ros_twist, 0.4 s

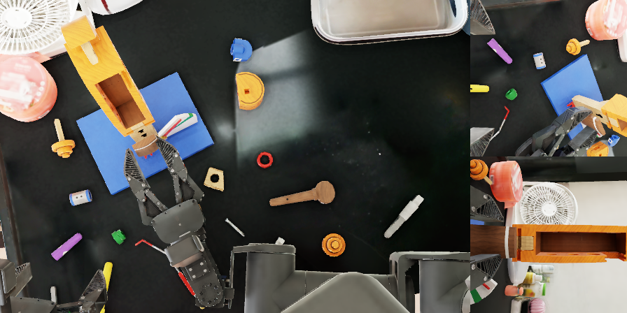R 402 49 98, 100 -1 0, -1 -100 2, 42. L 286 230 117, 42 -39 -82, -53 -84 13, 108. Camera 190 1 928, 16 -8 -98, -46 -89 0

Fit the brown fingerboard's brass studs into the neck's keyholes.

right_twist: {linear: {x: 0.000, y: 0.000, z: -0.002}, angular: {x: 0.00, y: 0.00, z: 0.00}}
right_gripper: {position: 0.000}
left_twist: {linear: {x: 0.000, y: 0.000, z: 0.000}, angular: {x: 0.00, y: 0.00, z: 0.00}}
left_gripper: {position: 0.108}
